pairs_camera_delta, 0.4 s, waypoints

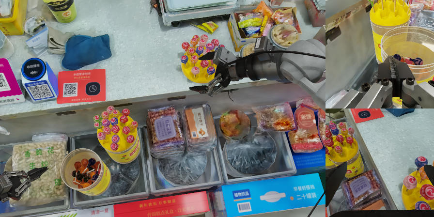R 91 -100 883, -76 2 65, 29 -89 36, 100. L -368 190 961, 73 -36 58, 60 75 -29, 0. Camera 925, 0 -37 -93

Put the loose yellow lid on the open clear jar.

R: position x=+59 y=-78 z=+17 rotation rx=-1.4 ry=+6.6 rz=+2.8 | L: position x=+4 y=+49 z=-9 rotation rx=+0.8 ry=+0.2 rz=-4.0
